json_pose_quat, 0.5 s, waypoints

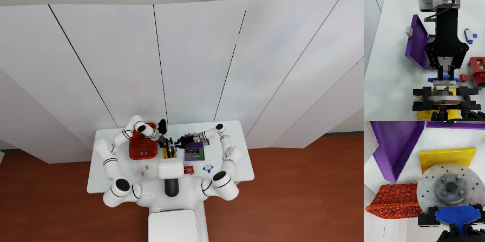R 351 -32 176, -7 90 -43, -100 -8 0, 16. L 345 42 220, 3 -36 -93, -100 -8 0, 30. Camera -178 -34 1420, 50 -3 -87, -7 -100 0
{"right": {"position": [0.351, -0.032, 0.176], "rotation": [0.362, -0.621, 0.573, 0.394], "gripper": 0.016}, "left": {"position": [0.345, 0.042, 0.220], "rotation": [0.125, 0.722, -0.667, 0.138], "gripper": 0.030}}

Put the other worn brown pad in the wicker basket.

{"right": {"position": [0.349, -0.022, 0.177], "gripper": 0.000}, "left": {"position": [0.345, 0.035, 0.204], "rotation": [0.129, 0.721, -0.667, 0.136], "gripper": 0.029}}
